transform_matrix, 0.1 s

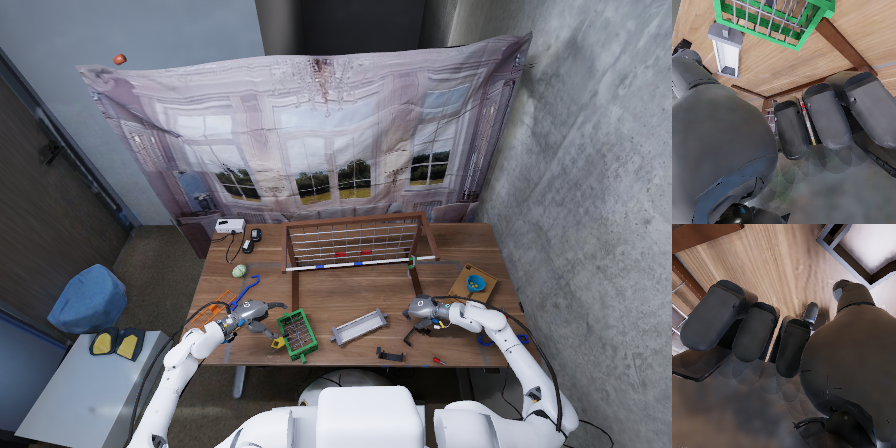R 426 -240 91, 7 -6 -100, -74 -67 -1, 26, tips -49 -150 230, -48 -183 232, -17 -147 130, 6 -146 128, 25 -145 122. L 378 280 208, -7 -41 -91, 99 -15 0, 94, tips -92 114 217, -97 227 213, -37 148 124, -17 150 124, 3 154 118. Camera -89 39 1346, 63 2 -77, 0 -100 -3
right matrix: 0.670 -0.738 0.074 0.426 -0.736 -0.674 -0.062 -0.240 0.095 -0.013 -0.995 0.091; gripper: 0.026; thumb: -0.049 -0.150 0.230; index: -0.048 -0.183 0.232; middle: -0.017 -0.147 0.130; ring: 0.006 -0.146 0.128; little: 0.025 -0.145 0.122
left matrix: 0.137 0.988 -0.066 0.378 0.898 -0.152 -0.413 0.280 -0.418 -0.002 -0.908 0.208; gripper: 0.094; thumb: -0.092 0.114 0.217; index: -0.097 0.227 0.213; middle: -0.037 0.148 0.124; ring: -0.017 0.150 0.124; little: 0.003 0.154 0.118

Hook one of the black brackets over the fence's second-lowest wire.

right matrix: 0.686 -0.727 0.039 0.424 -0.726 -0.687 -0.036 -0.242 0.053 -0.003 -0.999 0.085; gripper: 0.029; index: -0.047 -0.182 0.231
